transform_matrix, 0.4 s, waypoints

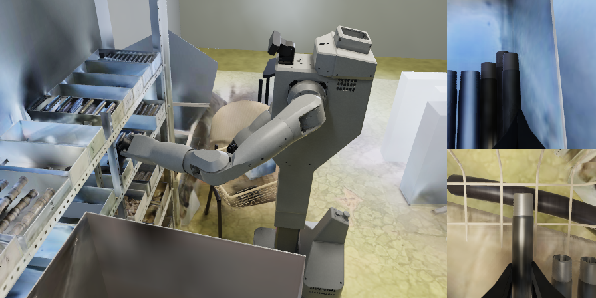R 399 -358 19, 25 17 -95, 58 -81 0, 17. L 830 244 523, 57 -30 -76, -5 -94 34, 0. Camera 140 1575 1577, 11 -82 -56, -99 -14 0
right matrix: 0.774 0.583 0.249 0.399 0.556 -0.813 0.174 -0.358 0.304 0.004 -0.953 0.019; gripper: 0.017
left matrix: 0.818 -0.047 0.574 0.830 0.159 -0.940 -0.303 0.244 0.553 0.339 -0.761 0.523; gripper: 0.000

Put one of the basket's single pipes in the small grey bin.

right matrix: 0.772 0.586 0.248 0.388 0.559 -0.810 0.176 -0.359 0.304 0.003 -0.953 0.096; gripper: 0.011
left matrix: 0.820 -0.046 0.571 0.830 0.152 -0.943 -0.295 0.248 0.552 0.328 -0.767 0.522; gripper: 0.007
